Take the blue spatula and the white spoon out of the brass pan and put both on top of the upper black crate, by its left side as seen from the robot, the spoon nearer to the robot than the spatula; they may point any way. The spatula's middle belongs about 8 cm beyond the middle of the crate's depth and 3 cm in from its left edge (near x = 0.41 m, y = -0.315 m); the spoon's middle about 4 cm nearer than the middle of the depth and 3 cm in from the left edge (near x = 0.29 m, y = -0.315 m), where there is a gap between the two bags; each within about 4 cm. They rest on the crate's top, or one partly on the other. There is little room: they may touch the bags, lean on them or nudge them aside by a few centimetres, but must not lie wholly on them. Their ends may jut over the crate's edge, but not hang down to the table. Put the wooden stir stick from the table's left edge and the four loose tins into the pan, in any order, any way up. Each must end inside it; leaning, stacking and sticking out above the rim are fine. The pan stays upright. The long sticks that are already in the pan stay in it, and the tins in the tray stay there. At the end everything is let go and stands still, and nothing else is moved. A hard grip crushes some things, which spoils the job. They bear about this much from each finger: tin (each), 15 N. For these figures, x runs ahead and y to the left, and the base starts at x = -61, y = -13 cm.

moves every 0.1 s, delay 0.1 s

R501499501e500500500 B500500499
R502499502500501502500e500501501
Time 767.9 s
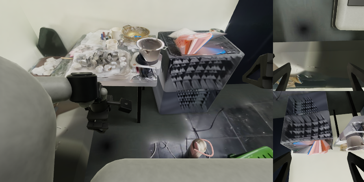C545 R576556314496578563400493502089e616561228 L466617320499600500503500400089e413528266

R504498504500501503500e501501502
R506496507500502504500e501502504
R510494510501504505500e501503506
R512492512501505507500e501504507
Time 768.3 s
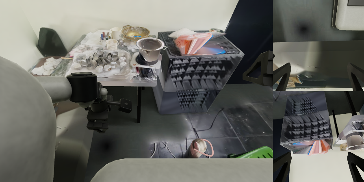C545 R577556315494578562400491503089e616561229 L466617320499600500503500400089e413528266

R515490514501505508500e501504508
R516490515501505508500e502504510
R517490517501506509500e502505512
R517489518501506510500e502505513
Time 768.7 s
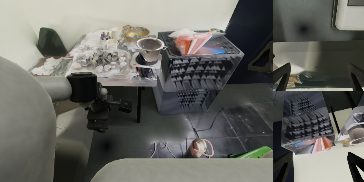C545 R581553321490577563402481507089e617563233 L466617320499600500503500400089e413528266

R517488520501506511500e502505515
R516489521501505511500e502504517
R515490522500505512500e502504519
R513489523499504513500e501503521
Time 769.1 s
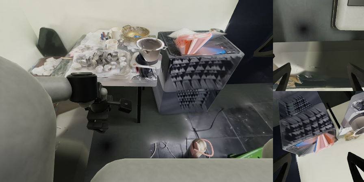C545 R586551329482576563407467513089e618564240 L466617320499600500503500400089e413528266

R510489525499503512500e501501523
R507490526499502512500e501500524
R502491526498501512500e500499526
R498491527497500512500e499498527
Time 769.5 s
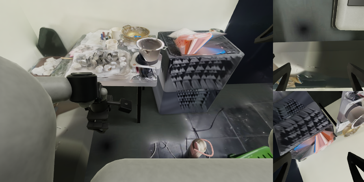C545 R589548340469574560415450517089e618564250 L466617320499600500503500400089e413528266

R493491528496499511500e498495529
R488491528496498510500e497493530
R483492527495497508500e496491529
R478493525494496507500e495489530
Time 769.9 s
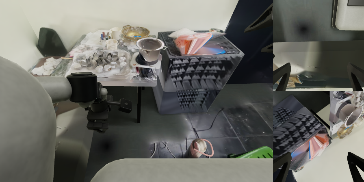C545 R585547349458573554421442518089e617562260 L466617320499600500503500400089e413528266

R473493524494495506500e494486530
R468493522494494504500e493484529
R464494519493493502500e492482529
R461494515493493500500e490480528
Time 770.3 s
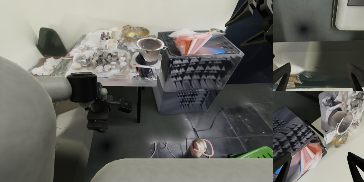C545 R571547359449576540423439518089e614556272 L466617320499600500503500400089e413528266

R460496512493493498500e489478526
R459498509493492496500e488476525
R459500506492493494500e487474523
R460501503493493493500e487474521
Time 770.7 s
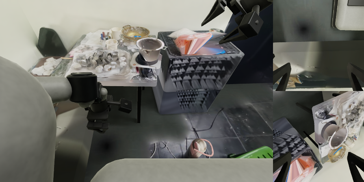C545 R557548362449582526419444516089e611548281 L466617320499600500503500400089e413528266

R463503499494493491500e486473518
R467506497494494489500e486473516
R470508495494495488500e485473513
R474508494495495488500e485474511
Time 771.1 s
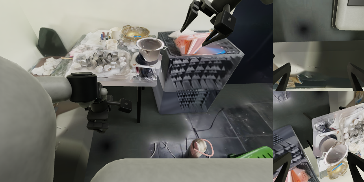C545 R543552360458590513411457513089e606538287 L466617320499600500503500400089e413528266

R480509493496496487500e486475509
R484510493497497487500e486476507
R488510493497497487500e487477506
R491510494497498487500e487479505
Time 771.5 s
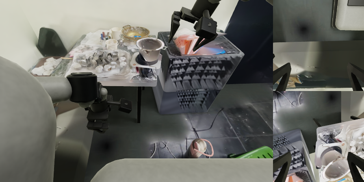C545 R535557357474597505404474510089e600529290 L466617320499600500503500400089e413528266

R495509494498499488500e488480503
R497508495499499489500e489483502
R499507496499499490500e490485501
R499506497499500491500e491488501
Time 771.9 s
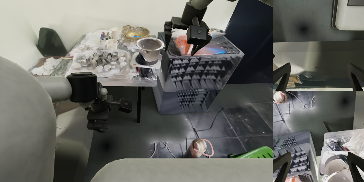C545 R534562354490599501401490508089e596521291 L466617320499600500503500400089e413528266

R501505498499500493500e493490501
R501503499500500495500e495493500
R502502500500500496500e497496500
Re498498501
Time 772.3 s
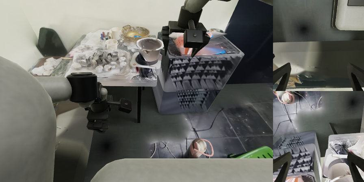C545 R534563353498600501400498507089e594518291 L466617320499600500503500400089e413528266

hold
hold
hold
hold
hold
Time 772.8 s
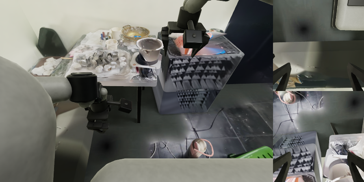C545 R534564353499600501400499507089e594517291 L466617320499600500503500400089e413528266

hold
hold
R500500500500500500460 L491494502500501500460
R500500500500500500460 L482489503500502500460
R500500500500500500460 L464481504500502500460
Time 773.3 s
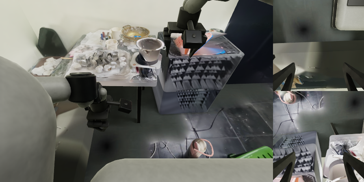C545 R534564353500600501400500507065e593517291 L465616319500600499501499400065e413527264

R500500500500500500475e494483495 L452473508500503501478
R500500500500500500491e492479494 L442470508500502502494e502462461
R497494501 L441469507500502501500e505466463
R495494500 L442466508501503500500
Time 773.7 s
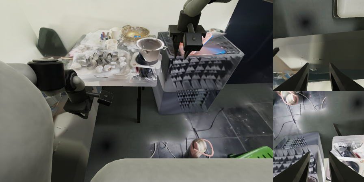C545 R535565353502600500400502508029e592513291 L448607322500600499495499400032e412516253

R498502497 L443466509501504501500
R500503498e490481494 L443468507500503501500
Re489478493 L444469506499503500500
R501494503 L450471505500503500500
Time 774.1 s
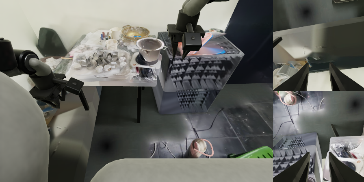C545 R534565352501600499400501507029e590511290 L426595326500600500488500401032e414508243

R498495501 L456474504500503500500
R502504499 L471484501
R502505498e490485495 L480489501
Re490485495 L493495499
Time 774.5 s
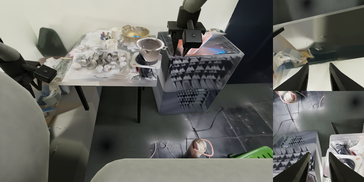C545 R534564353500600500400500507029e589508289 L411586328499600501484501401032e414506241

R500494502 L498498498
R498495502 L499499499
R502503499
R502504499
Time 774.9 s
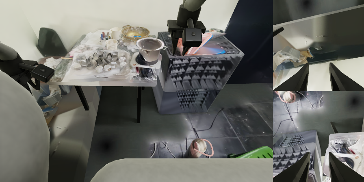C545 R534563353500600501400500507029e587505288 L410585328499600501484500401032e414506241

hold
hold
hold
hold
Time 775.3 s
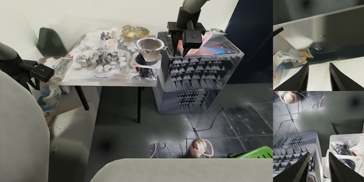C545 R534564353500600501400500507029e587505288 L410585328500600500484500401032e414506241

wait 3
B505501500
B509502500
B514503500
B518503500
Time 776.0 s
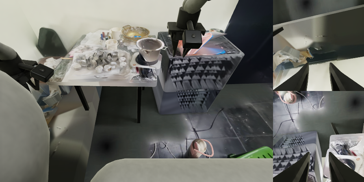C545 R534564353500600500400500507029e586505289 L410585328500600500485500401032e414506242

B519503500
B520503500
B519504500
B519504500
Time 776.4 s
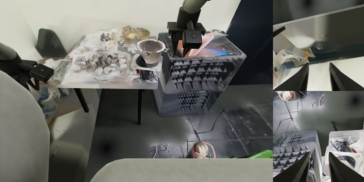C546 R537565356500600500400500508029e589506291 L413586331500600500484500401032e417507244

B519504500
B519504500
B519504500
B519504499
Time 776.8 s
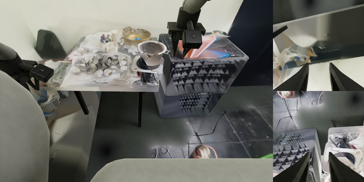C546 R537562355500600500400500508029e589503290 L412584331500600500484500401032e416505244

B519504500
B520503500
B520503500
B520503500
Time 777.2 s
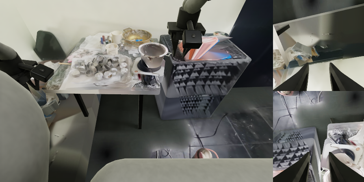C546 R540565355500600500400500508029e592506290 L416587330500600500484500401032e420508244

B519504500
B519504500
B519504499
B519504500
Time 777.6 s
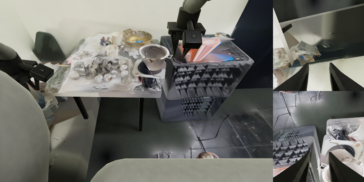C546 R539563351500600500400500509029e590504285 L414585328500600500483500402032e417506241

B519504500
B519504500
B519504500
B519503500
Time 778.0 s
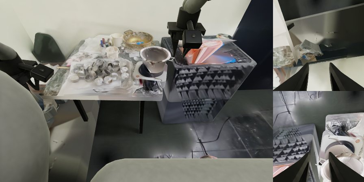C545 R540562356500600500400500507029e593503291 L416584331500600500484500401032e421505244

B520503500
B520503500
B520504500
B519504500
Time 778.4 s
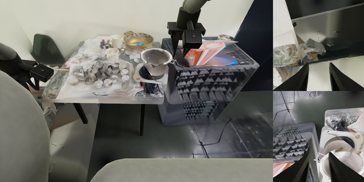C545 R538563357500600500400500507029e590504292 L414584331500600500485500401032e418505245

B519504500
B519504500
B519504500
B519504500
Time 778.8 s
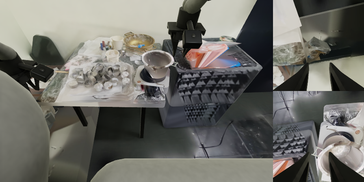C546 R537562354500600500400500509029e589503289 L413583331500600500483500401032e416504245

B519504500
B519504500
B519503500
B519503500
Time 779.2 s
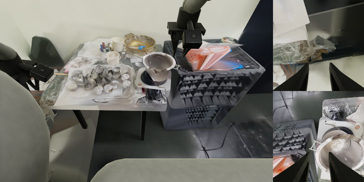C546 R538564354500600500400500509029e589505288 L413585330500600500483500401032e416506244

B519503500
B520504500
B520504499
B520504500
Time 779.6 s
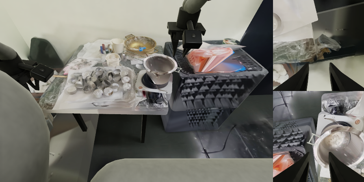C545 R535563355500600500400500508029e587504290 L411584330500600500484500401032e415505243

B519504500
B519504500
B519504500
B519504500
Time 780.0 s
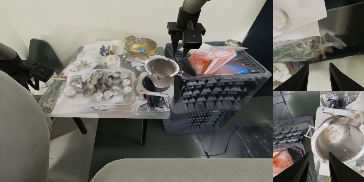C546 R537564354500600500400500508029e589505288 L413586329500600500484500401032e417507243

B519504500
B519503500
B519503500
B519503500
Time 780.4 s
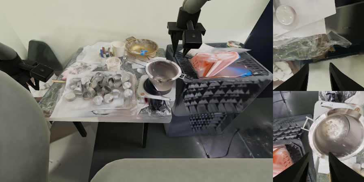C546 R537566357500600500400500509029e589507291 L413587333500600500483500401032e416508247

B519504500
B519504500
B519504500
B520504500
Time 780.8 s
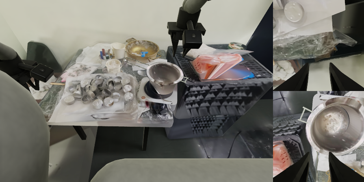C546 R534564352500600500400500509029e585505286 L409585328500600500483500401032e412506242

B520504500
B520504500
B519504500
B519503500
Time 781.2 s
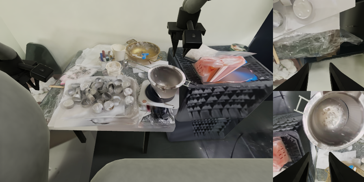C545 R536563355500600500400500509029e587504290 L411584332500600500483500401032e414505245

B519503500
B519503500
B519504500
B519504500
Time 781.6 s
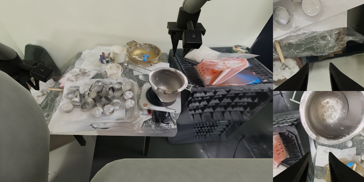C546 R537558353500600500400500508029e589499287 L413580328500600500484500401032e416501242

B519504500
B519504500
B519504500
B519504500
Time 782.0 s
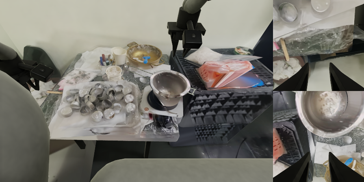C546 R535563354500600500400500508029e587504289 L411584330500600500484500401032e415505243

B519504500
B520503500
B520503500
B520503500
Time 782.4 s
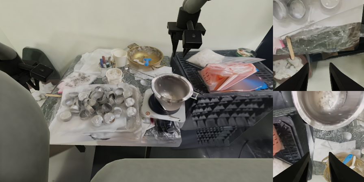C546 R537562354500600500400500508029e589503289 L413584329500600500484500401032e417505243

B519504500
B519504500
B519504500
B519504500
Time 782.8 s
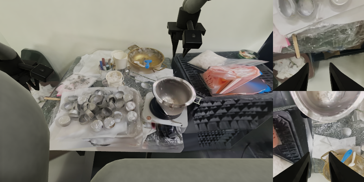C546 R536564353500600500400500508029e588505288 L412585329500600500483500401032e415506243

B519504500
B519504500
B519504500
B519503500
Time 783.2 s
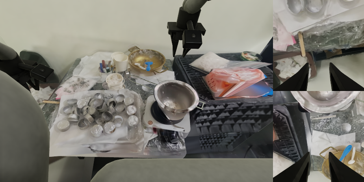C546 R536565354500600500400500508029e589506289 L412586329500600500484500401032e416507243

B520503500
B520503500
B520504500
B519504500
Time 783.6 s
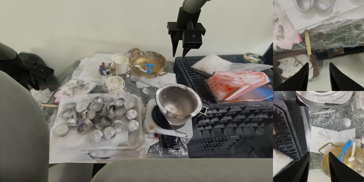C546 R537563354500600500400500506029e590504289 L413585327500600500485500401032e418506240

B519504500
B519504500
B514503500
B510502500
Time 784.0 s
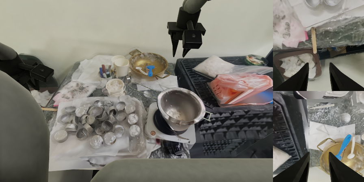C546 R535558353500600500400500508029e587499287 L411580328500600500484500401032e415500241

B505501500
hold
hold
hold
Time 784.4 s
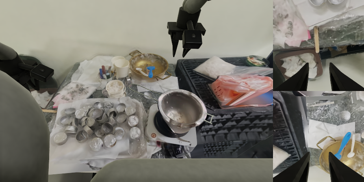C546 R535558351500600500400500508029e587499287 L411579327500600500484500401032e415500240

R493509509502501500500
R486518517503501500500
R474533530504501500500
R467541538505501500500
R463544539506502500500e465528531
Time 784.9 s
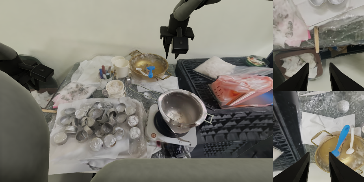C546 R530566360501600506401500510029e582504292 L411579327500600500484500401032e415500240

R462543536505501500500e462528527
R471530527504500500500
R478522517502500500500
R490510508
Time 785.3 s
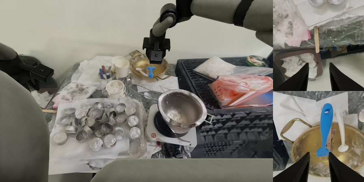C546 R517581374502599512401500511029e570514302 L411579327500600500484500401032e415500240

R498503505
hold
hold
hold
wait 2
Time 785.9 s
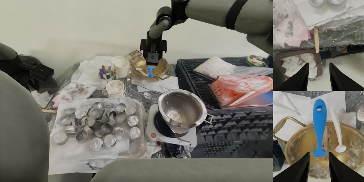C546 R516582375502599513401500512029e568515303 L411579327500600500484500401032e415500240

hold
R500510502
R500520504
R501528503
R499528502
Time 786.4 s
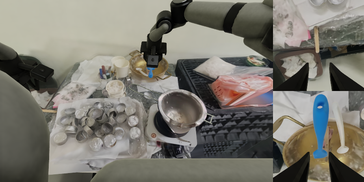C546 R517586376502599514401500512029e567517304 L411579327500600500484500401032e415500240

R498521502
R498516501
R498512501
R499512501
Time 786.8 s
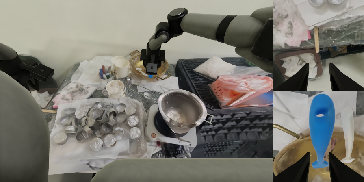C546 R517594377502599513401500512029e566522305 L411579327500600500484500401032e415500240

R499507501501500500494
R499503500500500500494
R499500500500500500489
R500500499500500500489
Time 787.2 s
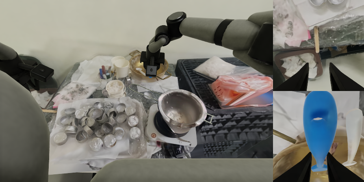C546 R517597378501599514401500513022e566523305 L411579327500600500484500401032e415500240

R500500499500500500489
R500499499500500500492
R499499499500500500493
R499499499500500500495
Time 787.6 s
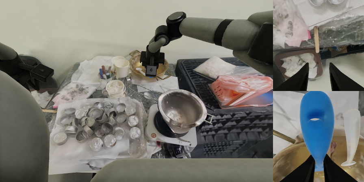C546 R516597378501599514401499513013e566523305 L411579327500600500484500401032e415500240

R500500500500500500495
R500491500500500500504
R500482500
R501467501
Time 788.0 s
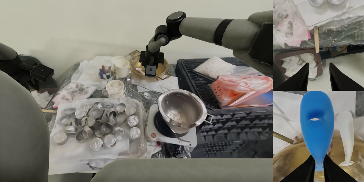C546 R515596377500599513401499513013e566522305 L411579327500600500484500401032e415500240

R503458501
R503460502
R502466501
R502483500
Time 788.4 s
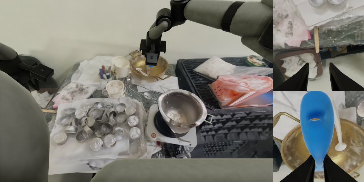C546 R516582377501599514401499513013e566516304 L411579327500600500484500401032e415500240

R502494500
R503499500
R503499500
R503499500
R503499500
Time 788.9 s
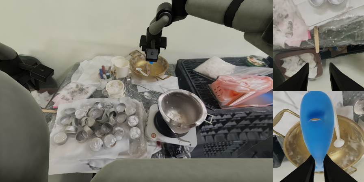C546 R515579377501599514401499513013e566515304 L411579327500600500484500401032e415500240

R502499500
hold
hold
hold
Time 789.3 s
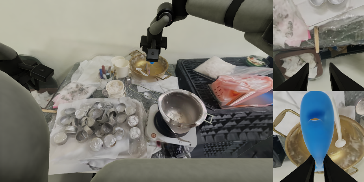C546 R516579377501599514401500513013e567515303 L411579327500600500484500401032e415500240

hold
R513502504502498500500
R525504508505497500500
R547507516510496500500
R561511519512494500500
R569514520513494499500
